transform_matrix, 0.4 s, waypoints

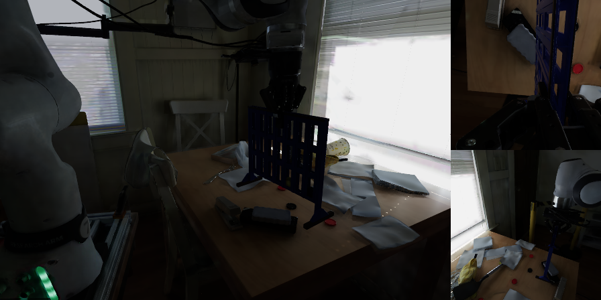R 497 142 303, 3 -2 -100, 92 39 2, 17. Camera 249 -455 448, 16 93 -33, 99 -17 0
matrix: -0.393 0.919 0.030 0.497 0.919 0.393 -0.022 0.142 -0.032 0.019 -0.999 0.303; gripper: 0.017

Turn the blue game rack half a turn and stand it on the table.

matrix: -0.693 0.721 -0.003 0.508 0.721 0.693 -0.003 0.153 0.000 -0.005 -1.000 0.306; gripper: 0.000
